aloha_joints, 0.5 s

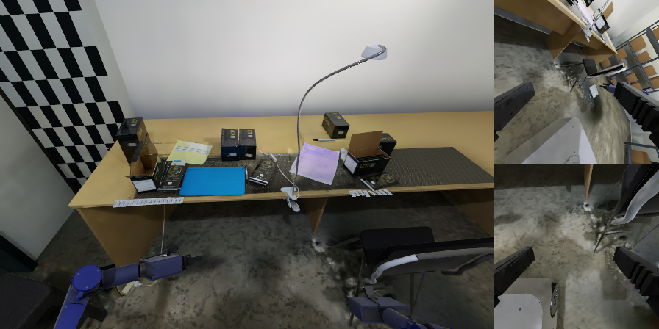R joints -96 76 99 -102 20 47 -8, 463 -424 -142, 56 0 -83, 1 -100 0, 82. L joints 61 102 -90 -89 -46 68 16, 516 179 51, 46 -78 -42, -39 -60 70, 82. Base. Camera 170 0 744, 77 0 -64, 1 -100 1
[1.073, 1.773, -1.570, -1.553, -0.806, 1.181, 0.282, 1.00, -1.669, 1.332, 1.722, -1.782, 0.355, 0.827, -0.135, 1.00, 0.000, 0.000, 0.000]

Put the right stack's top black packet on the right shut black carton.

[0.994, 1.846, -1.653, -1.587, -1.148, 1.308, 0.479, 1.00, -1.669, 1.332, 1.722, -1.782, 0.355, 0.827, -0.135, 1.00, 0.000, 0.000, 0.000]
